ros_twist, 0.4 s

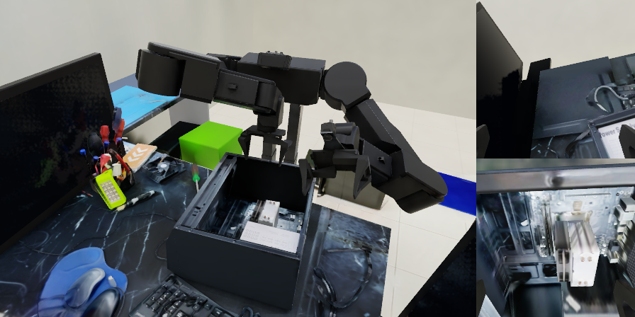R 344 20 241, 24 2 -97, 1 100 2, 100. L 539 217 333, 96 -2 -28, -10 -95 -29, 99. Base. Camera 1054 210 744, -77 -29 -56, -35 94 0

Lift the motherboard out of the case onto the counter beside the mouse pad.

right_twist: {linear: {x: 0.000, y: 0.000, z: 0.000}, angular: {x: 0.00, y: 0.00, z: 0.00}}
right_gripper: {position: 0.099}
left_twist: {linear: {x: 0.000, y: 0.000, z: 0.000}, angular: {x: 0.00, y: 0.00, z: 0.00}}
left_gripper: {position: 0.099}
cmd_vel: {linear: {x: 0.050, y: 0.011}, angular: {z: 0.023}}
